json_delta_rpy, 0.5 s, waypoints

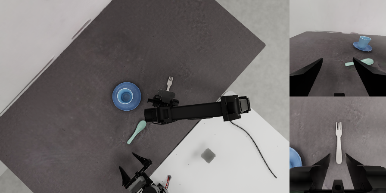R 300 -64 41, 22 -39 -89, -88 -47 -1, 43. L 231 283 96, 96 -5 -27, -3 -100 6, 88. Camera 340 51 1092, 4 -5 -100, -73 -68 0

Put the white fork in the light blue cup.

{"right": {"position": {"x": 0.2, "y": -4.4, "z": 3.1}, "rotation": {"roll": -1.3, "pitch": -0.4, "yaw": 0.2}}, "left": {"position": {"x": 0.0, "y": 0.0, "z": -0.1}}}
